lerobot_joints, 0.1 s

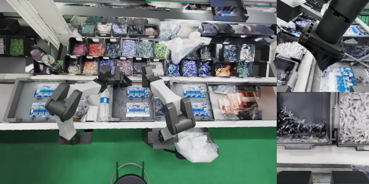R joints 18 101 61 -22 9 15, 358 -176 133, 49 0 -87, 1 -100 1, 2. L joints -29 119 61 34 56 20, 355 -65 165, 5 -97 -23, -100 -5 1, 25. Camera 36 -67 956, 31 -6 -95, -1 -100 6
{"right_j1.pos": 18.2, "right_j2.pos": 100.5, "right_j3.pos": 60.6, "right_j4.pos": -21.7, "right_j5.pos": 8.8, "right_j6.pos": 15.3, "right_grip.pos": 3, "left_j1.pos": -28.6, "left_j2.pos": 118.6, "left_j3.pos": 60.9, "left_j4.pos": 33.6, "left_j5.pos": 55.9, "left_j6.pos": 20.1, "left_grip.pos": 33}

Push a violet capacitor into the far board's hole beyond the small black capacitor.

{"right_j1.pos": 18.4, "right_j2.pos": 100.7, "right_j3.pos": 59.9, "right_j4.pos": -21.2, "right_j5.pos": 8.8, "right_j6.pos": 15.1, "right_grip.pos": 0, "left_j1.pos": -28.6, "left_j2.pos": 118.6, "left_j3.pos": 60.9, "left_j4.pos": 33.6, "left_j5.pos": 55.9, "left_j6.pos": 20.1, "left_grip.pos": 33}
